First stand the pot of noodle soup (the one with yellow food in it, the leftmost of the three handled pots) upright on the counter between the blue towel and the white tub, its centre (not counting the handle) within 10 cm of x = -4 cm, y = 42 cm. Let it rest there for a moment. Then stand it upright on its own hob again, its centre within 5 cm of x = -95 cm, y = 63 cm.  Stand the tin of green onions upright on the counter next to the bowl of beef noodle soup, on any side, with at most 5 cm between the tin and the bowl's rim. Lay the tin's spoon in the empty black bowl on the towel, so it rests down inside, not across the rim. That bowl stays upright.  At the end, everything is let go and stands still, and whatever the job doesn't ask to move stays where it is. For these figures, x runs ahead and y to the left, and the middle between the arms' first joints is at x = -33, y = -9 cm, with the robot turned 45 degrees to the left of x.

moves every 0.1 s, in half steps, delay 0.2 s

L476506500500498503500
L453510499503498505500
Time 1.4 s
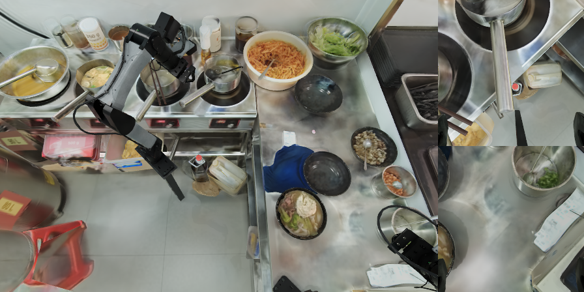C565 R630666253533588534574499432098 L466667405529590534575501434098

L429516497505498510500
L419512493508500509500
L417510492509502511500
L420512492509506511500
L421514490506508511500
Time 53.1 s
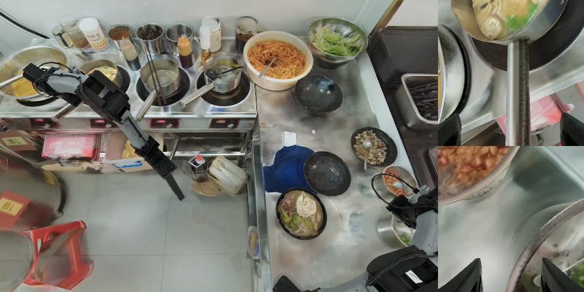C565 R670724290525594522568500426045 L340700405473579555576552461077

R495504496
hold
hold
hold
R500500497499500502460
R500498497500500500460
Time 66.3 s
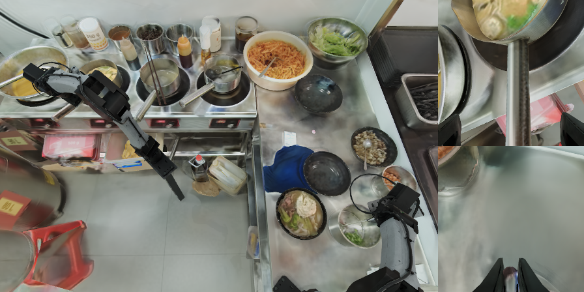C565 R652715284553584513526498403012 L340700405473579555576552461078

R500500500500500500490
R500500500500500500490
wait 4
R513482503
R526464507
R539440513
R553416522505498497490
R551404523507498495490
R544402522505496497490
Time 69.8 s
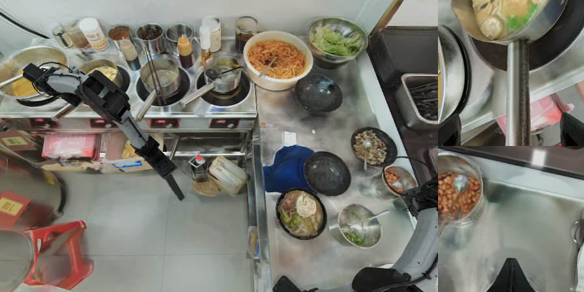C565 R662687286553585509524496403002 L340700405473579555576552461078

R441508494502474510513
R443500499505474507507
R448500503505476507500
R452502504505478507512
R459504504503480505512
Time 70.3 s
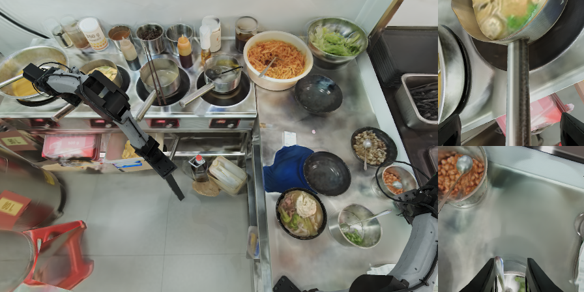C565 R657690284548587512531497405024 L340700405473579555576552461078

R461504503503482505506
R463502503505482504500
R463502503505482504500
R462500501505482504500
R469500502505486504500
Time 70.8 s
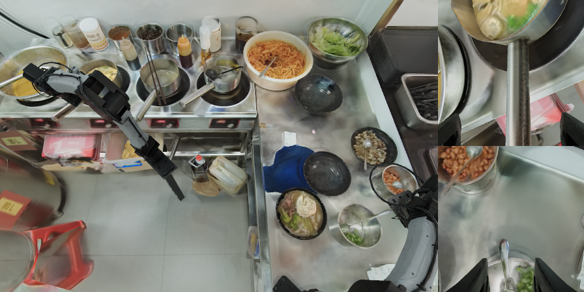C565 R652691284544588516538498408035 L340700405473579555576552461078

R473498503503488503500
R479498503503490503500
R479498503503490503500
R480498501503492503500
R480498501503492503500
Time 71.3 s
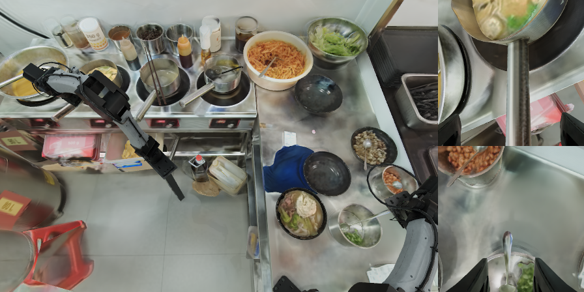C565 R649692284542589519542499409035 L340700405473579555576552461078

R484498500502494501500
R489498501
R494500500
hold
hold
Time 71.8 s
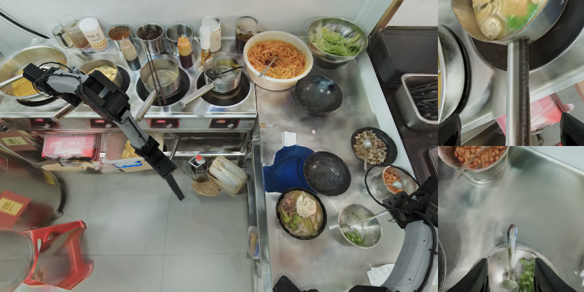C565 R647691284541589521545500411035 L340700405473579555576552461078

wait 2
R507516501502502494500
R513534503505504488500
R516552503505508485500
R520560499500510484500
R514542493498510487500
